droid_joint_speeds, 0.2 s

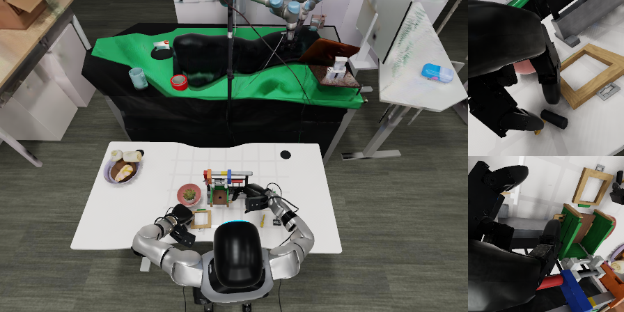R joints -31 -41 41 13 0 -7 16, 294 -39 122, -35 58 -74, 76 64 14, 61, tips -10 50 129, -4 123 127, -44 50 62. L joints -51 62 -105 18 18 -3 29, 257 218 23, -10 17 -98, -56 81 19, 24, tips -15 -71 126, -13 -104 124, -52 -47 58. Camera -146 11 1138, 57 -3 -82, -7 -100 -1

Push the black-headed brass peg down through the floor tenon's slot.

[0.00, 0.00, 0.00, 0.00, 0.00, 0.00, 0.00, 0.34, 0.000, 0.000, 0.000, 0.000, 0.000, 0.000, 0.000, 0.000, 0.000, 0.08, -0.12, -0.01, 0.21, 0.00, -0.05, 0.09, 0.71, 0.000, 0.000, 0.000, 0.000, 0.000, 0.000, 0.000, 0.000, 0.000]
